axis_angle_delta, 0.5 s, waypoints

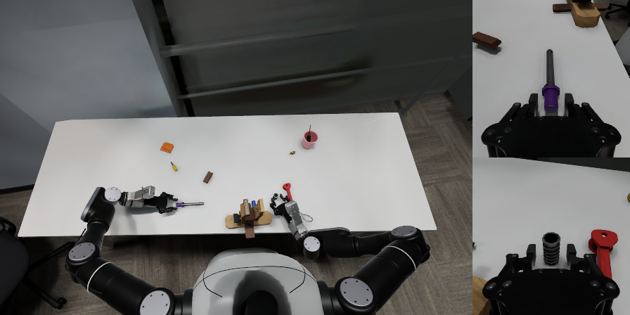R 383 -142 30, 87 36 -33, 38 -92 0, 36. L 385 310 31, -1 -86 -51, -100 1 0, 31. Camera 59 29 1159, 43 0 -90, -5 -100 -2

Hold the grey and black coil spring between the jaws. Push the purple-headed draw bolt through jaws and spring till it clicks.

right position: 0.9 0.5 -1.3; rotation: 0.11 0.83 0.55 0.2; gripper: 3.6
left position: -0.1 -1.0 -1.5; rotation: 0.58 0.21 -0.78 0.1; gripper: 3.2
